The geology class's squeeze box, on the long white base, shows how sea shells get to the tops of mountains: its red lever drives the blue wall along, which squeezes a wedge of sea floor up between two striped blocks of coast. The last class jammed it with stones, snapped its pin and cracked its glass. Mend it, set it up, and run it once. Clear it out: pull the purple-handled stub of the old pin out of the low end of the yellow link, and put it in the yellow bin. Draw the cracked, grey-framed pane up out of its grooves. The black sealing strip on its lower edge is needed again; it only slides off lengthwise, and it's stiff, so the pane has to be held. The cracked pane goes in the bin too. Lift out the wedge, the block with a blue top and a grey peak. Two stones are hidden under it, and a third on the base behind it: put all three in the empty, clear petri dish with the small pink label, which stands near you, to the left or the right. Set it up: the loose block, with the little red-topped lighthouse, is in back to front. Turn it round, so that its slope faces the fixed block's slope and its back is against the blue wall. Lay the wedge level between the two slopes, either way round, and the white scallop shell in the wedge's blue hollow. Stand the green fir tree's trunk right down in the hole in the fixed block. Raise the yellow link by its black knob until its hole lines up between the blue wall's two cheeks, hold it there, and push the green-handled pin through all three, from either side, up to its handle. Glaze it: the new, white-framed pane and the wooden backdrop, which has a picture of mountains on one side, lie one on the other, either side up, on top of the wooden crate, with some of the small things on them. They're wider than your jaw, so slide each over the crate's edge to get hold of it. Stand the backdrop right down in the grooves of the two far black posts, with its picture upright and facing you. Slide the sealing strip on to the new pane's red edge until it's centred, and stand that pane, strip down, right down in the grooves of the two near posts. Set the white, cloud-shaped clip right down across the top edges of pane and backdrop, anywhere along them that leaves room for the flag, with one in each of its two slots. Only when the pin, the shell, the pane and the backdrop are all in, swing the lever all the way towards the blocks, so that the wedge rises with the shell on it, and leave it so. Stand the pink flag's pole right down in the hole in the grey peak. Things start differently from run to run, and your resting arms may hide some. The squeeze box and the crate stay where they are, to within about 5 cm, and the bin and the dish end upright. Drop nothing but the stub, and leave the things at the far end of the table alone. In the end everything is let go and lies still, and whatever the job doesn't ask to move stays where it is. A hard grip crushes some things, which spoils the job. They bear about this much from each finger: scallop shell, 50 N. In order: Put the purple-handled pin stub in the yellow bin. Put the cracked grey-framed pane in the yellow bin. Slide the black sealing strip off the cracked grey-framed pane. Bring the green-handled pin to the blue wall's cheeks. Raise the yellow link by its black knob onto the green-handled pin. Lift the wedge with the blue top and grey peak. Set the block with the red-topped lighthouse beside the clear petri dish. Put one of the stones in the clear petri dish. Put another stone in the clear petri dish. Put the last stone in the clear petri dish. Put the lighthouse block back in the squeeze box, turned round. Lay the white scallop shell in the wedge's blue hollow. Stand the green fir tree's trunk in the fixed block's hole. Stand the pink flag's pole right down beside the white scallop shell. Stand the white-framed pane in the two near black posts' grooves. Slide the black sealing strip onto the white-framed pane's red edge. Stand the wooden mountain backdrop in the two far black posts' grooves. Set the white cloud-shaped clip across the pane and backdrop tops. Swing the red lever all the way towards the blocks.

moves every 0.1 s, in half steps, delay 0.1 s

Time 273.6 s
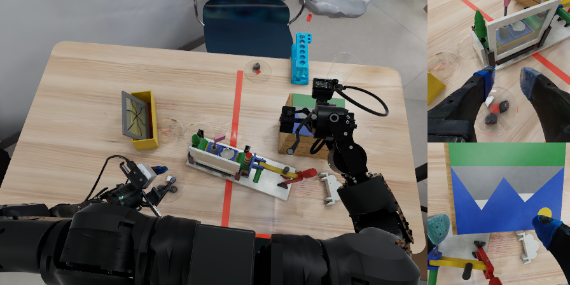C567 R564673333516589542598490485089e577639262 L476681304569542559564502423027e416613258

R490506498501498492500
R490510498500498494500
R490514498
R492512499
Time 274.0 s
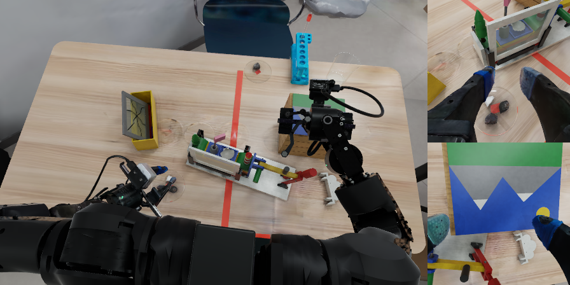C567 R564674333519588543598486484089e576639263 L476681304569542559564502423027e416613258

R490514498
R487512500
R488510498
R490508498
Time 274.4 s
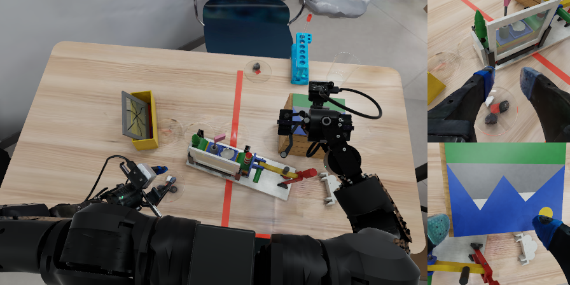C567 R564675333520588542598486484089e576640262 L476681304569542559564502423027e416613258

R490506498
R490504498
R489504500
R489504500
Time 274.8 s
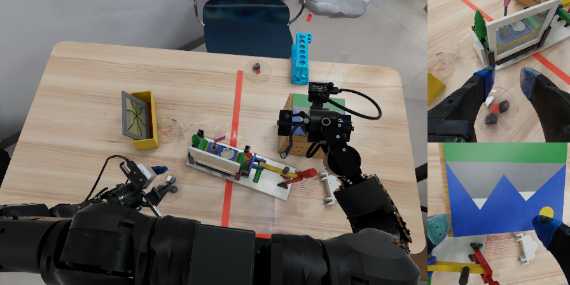C567 R563676333520589542598486484089e576640262 L476681304569542559564502423027e416613258

R494502500
hold
hold
hold
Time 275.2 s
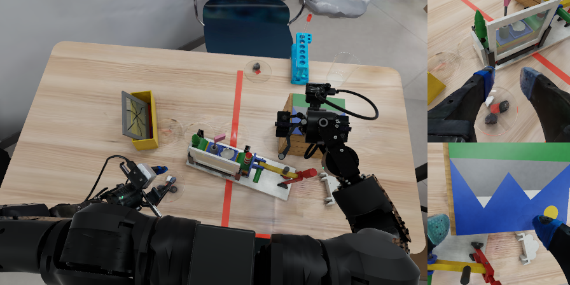C567 R563676332519589542598485486089e576640262 L476681304569542559564502423027e416613258

R502500501
R506500502
R509500499501498498500
R513500498
R516500497
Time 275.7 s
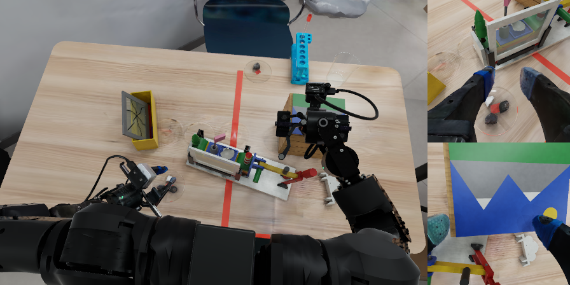C567 R563676333520588543598485486089e576640262 L476681304569542559564502423027e416613258

R518500496
R517498495
R517498493
R521498495
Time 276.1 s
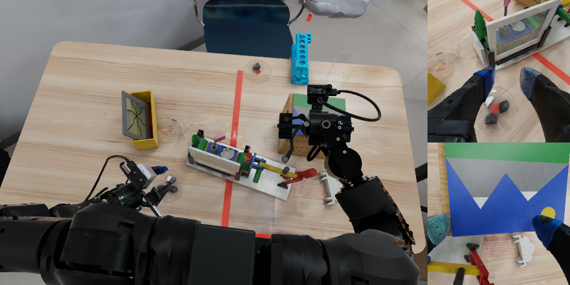C567 R564677332520588543598484488089e577639261 L476681304569542559564502423027e416613258

R520498497
R523498496e502504488
R525498494
R522498497
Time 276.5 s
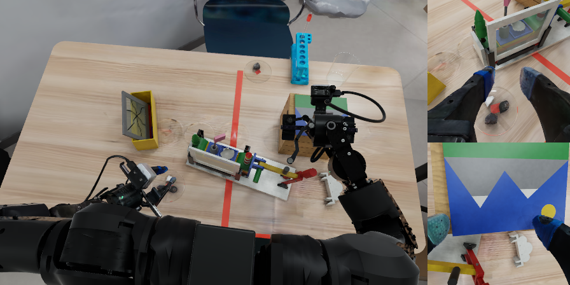C567 R566677331519588543598485488089e578639260 L476681304569542559564502423027e416613258

R523498496
R525498494
R525496494
R523496496
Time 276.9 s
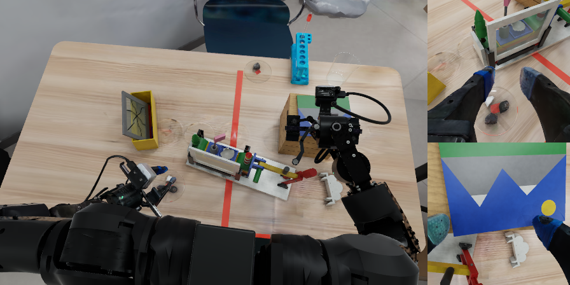C567 R569677331519588543598484488089e579639258 L476681304569542559564502423027e416613258

R523496496
R523498496
R523498496
R525498494
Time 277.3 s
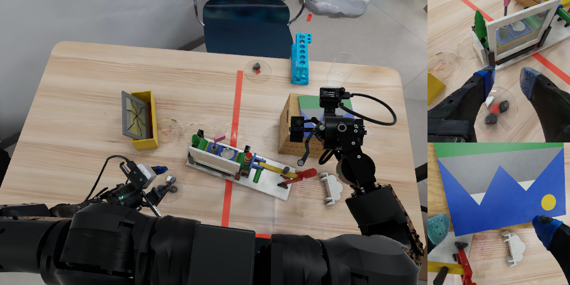C567 R571677330519588543598484488089e580639257 L476681304569542559564502423027e416613258

R523496496
R518496496
R516496497
R513496498
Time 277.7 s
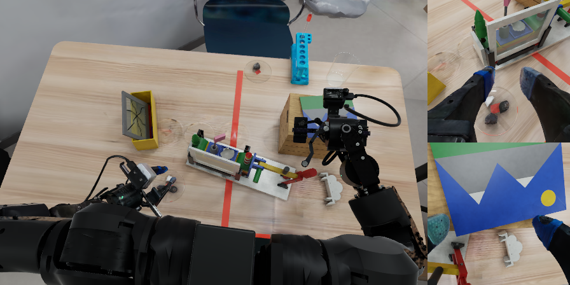C567 R573677329519588543598484488089e581638256 L476681304569542559564502423027e416613258

R513496500
R511496500
R511496500
R508498501
